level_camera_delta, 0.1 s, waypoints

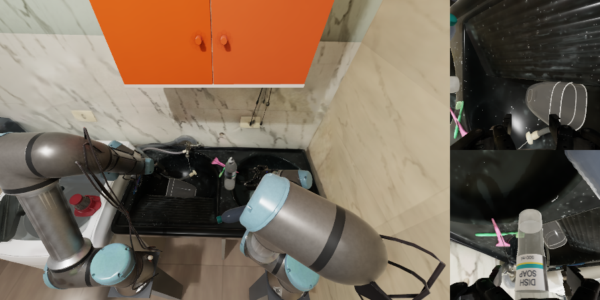R 120 801 532, -69 59 42, -52 0 -85, 87. L -348 909 605, 61 79 0, -79 61 1, 55. Camera 971, 1 75 67, 100 -2 0

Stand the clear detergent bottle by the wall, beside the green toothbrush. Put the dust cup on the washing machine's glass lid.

R495498499500499501501 L522552508500501496499
